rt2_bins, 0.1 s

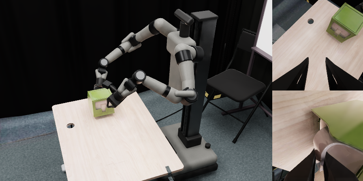R 520 -136 57, 36 56 -75, 1 80 60, 13. L 519 194 241, 38 -47 -80, -78 -63 0, 39. Camera 846 1495 1245, -28 -77 -56, -94 34 0

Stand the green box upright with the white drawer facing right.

0 127 124 127 125 130 130 255 128 128 128 128 128 128 141
